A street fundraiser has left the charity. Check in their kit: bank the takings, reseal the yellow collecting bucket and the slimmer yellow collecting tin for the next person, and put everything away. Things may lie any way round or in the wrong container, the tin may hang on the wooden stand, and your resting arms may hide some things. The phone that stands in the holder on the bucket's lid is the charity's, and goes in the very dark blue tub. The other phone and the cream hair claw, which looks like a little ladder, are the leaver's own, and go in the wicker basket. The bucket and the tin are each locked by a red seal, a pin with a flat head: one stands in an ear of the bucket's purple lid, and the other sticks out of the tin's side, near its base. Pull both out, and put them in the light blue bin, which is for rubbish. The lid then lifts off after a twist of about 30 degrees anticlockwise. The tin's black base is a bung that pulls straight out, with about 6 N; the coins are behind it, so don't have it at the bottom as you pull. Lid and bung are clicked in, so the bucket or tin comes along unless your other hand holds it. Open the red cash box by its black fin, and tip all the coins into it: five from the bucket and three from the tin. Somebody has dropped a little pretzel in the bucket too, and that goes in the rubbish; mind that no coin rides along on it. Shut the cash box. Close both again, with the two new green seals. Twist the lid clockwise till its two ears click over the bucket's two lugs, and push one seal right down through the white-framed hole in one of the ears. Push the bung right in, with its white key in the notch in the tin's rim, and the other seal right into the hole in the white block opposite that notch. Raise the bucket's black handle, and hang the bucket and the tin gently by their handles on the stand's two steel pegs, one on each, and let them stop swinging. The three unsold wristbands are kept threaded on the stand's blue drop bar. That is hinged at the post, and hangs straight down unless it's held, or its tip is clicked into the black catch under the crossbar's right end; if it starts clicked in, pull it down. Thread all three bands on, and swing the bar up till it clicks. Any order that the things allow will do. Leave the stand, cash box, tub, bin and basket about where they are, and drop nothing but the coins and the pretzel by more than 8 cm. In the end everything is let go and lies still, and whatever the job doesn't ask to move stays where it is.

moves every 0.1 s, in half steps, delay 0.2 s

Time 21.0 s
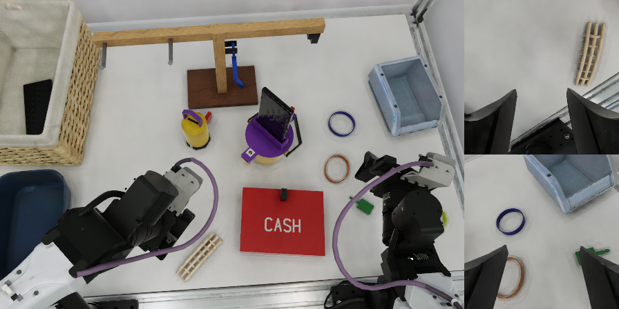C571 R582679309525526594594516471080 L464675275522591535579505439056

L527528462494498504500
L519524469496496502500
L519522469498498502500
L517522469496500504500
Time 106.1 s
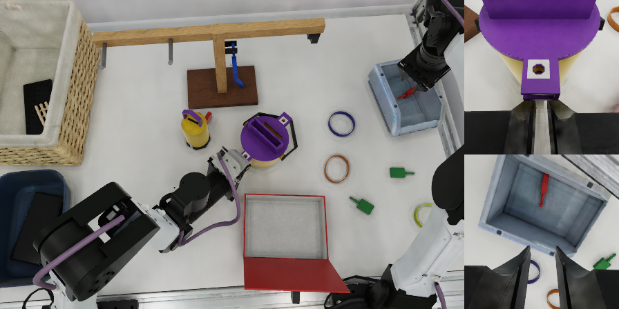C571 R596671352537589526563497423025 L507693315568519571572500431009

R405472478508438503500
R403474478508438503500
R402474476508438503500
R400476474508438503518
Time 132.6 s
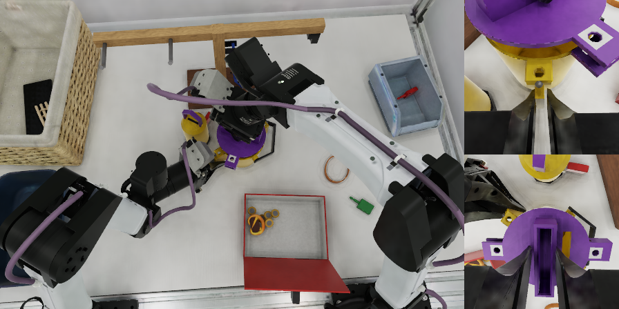C571 R502673323455588514533502595023 L493693317581520556557501418008

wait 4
R500504502
R500512502504500498490
R500518502
R500522504
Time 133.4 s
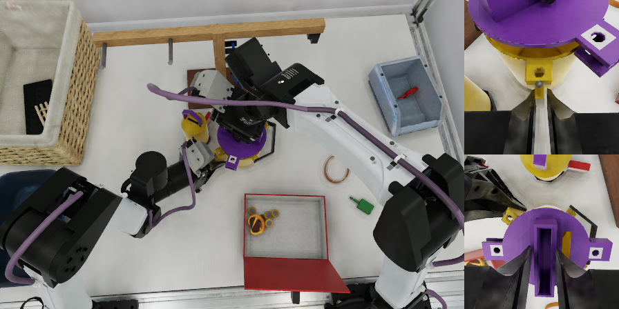C571 R503673323455588513533502595023 L493693317581520556557501418008

R497510510508500501490
R495506512508502503490
R497506512508504503490
R497508510508506501490
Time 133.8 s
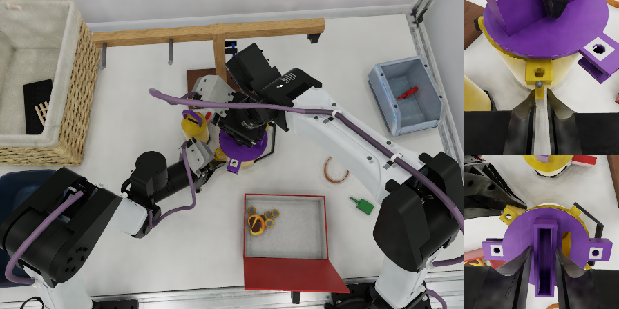C571 R503676322456589512533503594023 L493693317581520556557501418008

R499508508506508500490
R504508506504516498490
R504506504502524498490
R504506504502532498490
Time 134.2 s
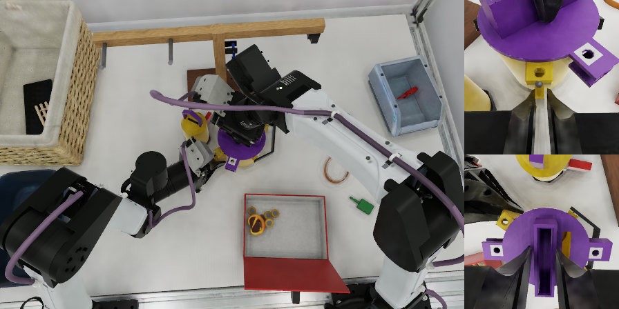C571 R503677323455588515533501594023 L493693317580520556557500418008

R504506504502538498490
R504506504502542498490
R506506504502544498490
R506504504502546498490
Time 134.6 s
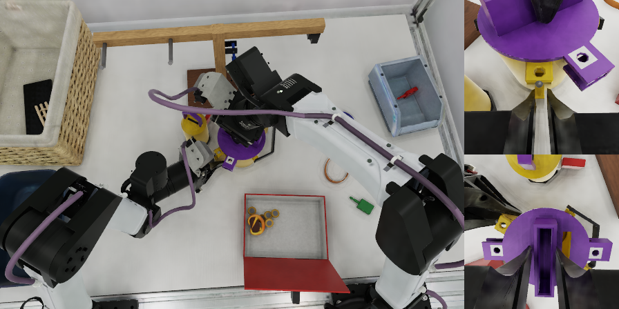C571 R502677323456588519543501590023 L493693317580520556557500418008

R506504504502548498490
R506504504502548498490
R506504504500548498490
R506502502500548498490
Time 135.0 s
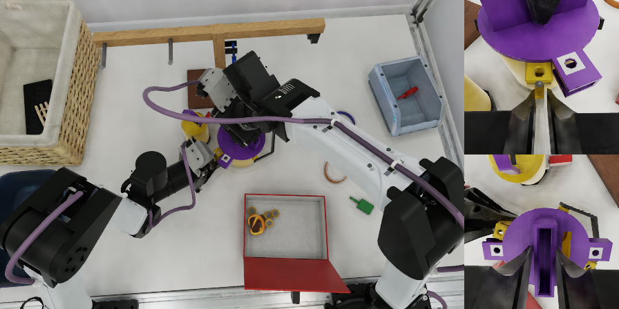C571 R502677323460588527558501582023 L493693317580520556557500418008

R506502502502548498490
R508502503502546498490
R508502503502546498490
R508502503502546500490
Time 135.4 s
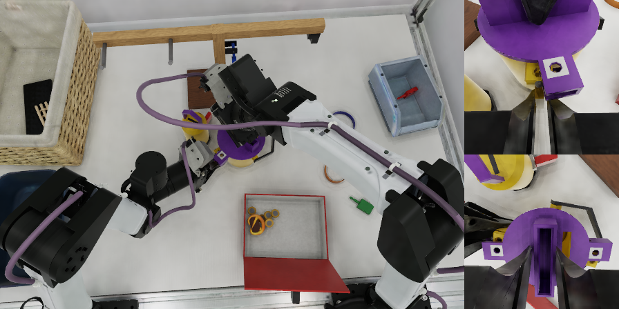C571 R502677324466588533571501570023 L493693317580520556557500418009

R508502501502546500490
R506502500502536498490
R506502500502526498490
R504502500502518498490
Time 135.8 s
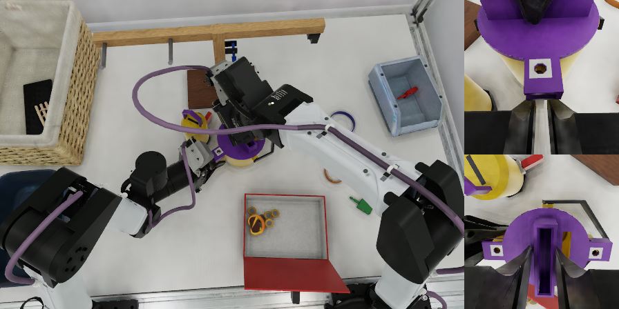C571 R502677324472588538582501557023 L493693317580520556557501418009

R504502500502516498490
R504502500502516498490
R504502500502516498490
R504502500502516498490
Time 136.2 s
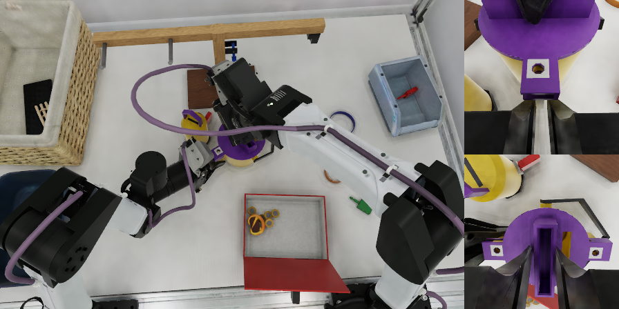C571 R502677324473588539583501555023 L492693317580520556557501418009

R504502500500514500490
R504502502500512500490
R504502502500510502490
R504502502500510502490
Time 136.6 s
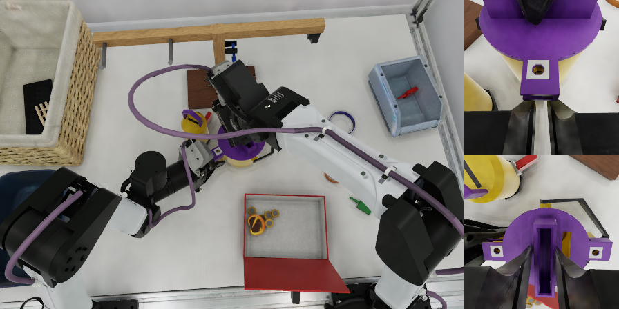C571 R502677324475588541585499553023 L492693317580520556557501418009

R504502502500510502490
R504502502500510502490
R504502502500510502490
R504502502500510502490
R502500500500504500490
R500500500500500500490
R500500500500500500521
R500500500500500500521
R500500500500500500520
hold
R500500500500494498500
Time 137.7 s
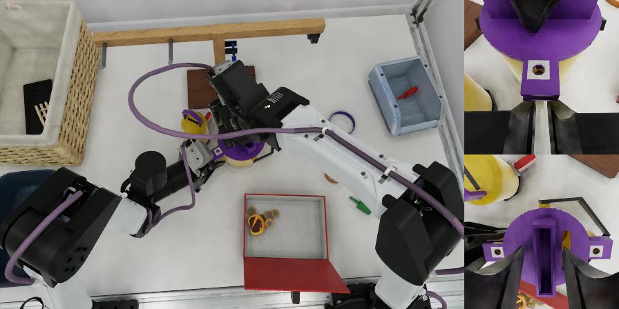C571 R502677324476588541587500550042 L492693317580520556557500418009

R500500500500492498500
R500500500500494498500
R511470485500492498500
R520440472500494498500
R553422464498486494500
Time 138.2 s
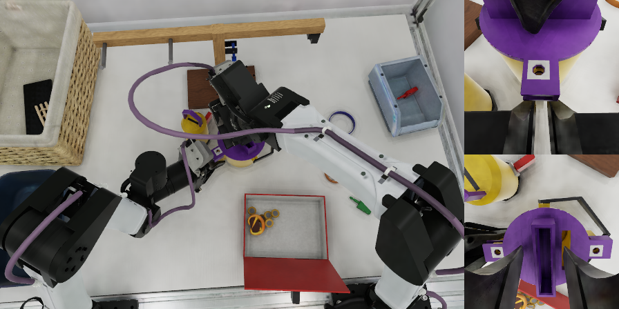C571 R502677324476588541586500550043 L492693317580520556557500418009

R579402464498478494500
R594410473498470494500
R604436480495468492500
R604468480491466487500
